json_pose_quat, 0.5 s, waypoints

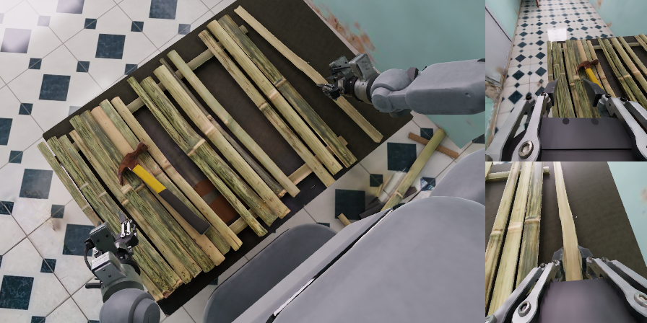R 403 -463 33, 58 3 -82, 4 -100 0, 28. L 416 219 182, 75 -11 -65, -15 -99 0, 50. Camera 140 43 1157, 19 -15 -97, -62 -78 0
{"right": {"position": [0.403, -0.463, 0.033], "rotation": [0.008, -0.952, -0.020, -0.304], "gripper": 0.028}, "left": {"position": [0.416, 0.219, 0.182], "rotation": [0.031, 0.905, -0.067, 0.420], "gripper": 0.050}}

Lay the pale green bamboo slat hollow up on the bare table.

{"right": {"position": [0.399, -0.464, 0.028], "rotation": [0.008, -0.954, -0.021, -0.300], "gripper": 0.000}, "left": {"position": [0.416, 0.220, 0.182], "rotation": [0.031, 0.905, -0.067, 0.419]}}
